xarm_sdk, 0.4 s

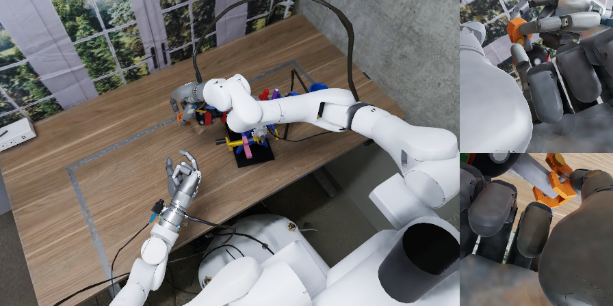R 580 88 237, -4 18 -98, -96 26 8, 21, tips -56 -139 234, -56 -170 236, -24 -130 145, -1 -129 144, 15 -131 138. L 493 161 200, 99 -1 16, -9 -87 48, 33, tips -56 148 222, -57 189 222, -26 152 124, -7 162 127, 13 158 114. Camera -15 290 1093, 42 -27 -87, -54 -84 0
right.set_servo_cartesian([579.7, 88.5, 237.5, 175.1, 9.4, -106.1])
right.set_gripper_position(190)
right.move_thumb(-56.4, -138.6, 234.1)
right.move_index(-55.7, -170.4, 235.5)
right.move_middle(-24.3, -130.2, 144.9)
right.move_ring(-1.3, -129.1, 144.2)
right.move_little(15.1, -131.5, 138.4)
left.set_servo_cartesian([493.2, 161.1, 199.9, 71.2, -59.5, 105.5])
left.set_gripper_position(296)
left.move_thumb(-56.1, 147.8, 221.7)
left.move_index(-56.7, 189.4, 221.5)
left.move_middle(-25.7, 152.1, 124.4)
left.move_ring(-7.4, 162.0, 127.1)
left.move_little(13.5, 157.7, 113.7)

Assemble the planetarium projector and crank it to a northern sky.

right.set_servo_cartesian([578.2, 89.5, 235.5, 175.2, 9.4, -105.7])
right.set_gripper_position(246)
right.move_index(-55.6, -170.2, 235.5)
right.move_ring(-1.3, -129.1, 144.4)
left.set_servo_cartesian([493.2, 161.1, 200.0, 71.2, -59.5, 105.4])
left.set_gripper_position(307)
left.move_thumb(-56.0, 148.2, 221.6)
left.move_index(-56.6, 189.0, 221.5)
